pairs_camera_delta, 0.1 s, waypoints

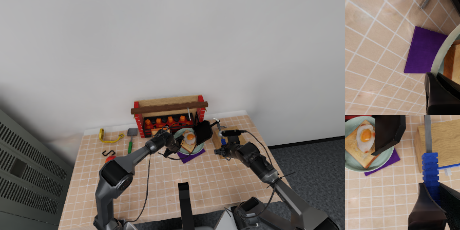R 253 164 782, -1 14 99, 99 -10 3, 18. L 28 193 923, 29 41 86, 67 -73 12, 3. Camera 939, -3 -65 -76

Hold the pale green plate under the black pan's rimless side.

R: position x=+0 y=+1 z=+1 rotation rx=-0.3 ry=-0.1 rz=-0.1 grip=-18 | L: position x=-19 y=-2 z=-3 rotation rx=+0.8 ry=+1.0 rz=-1.3 grip=-3
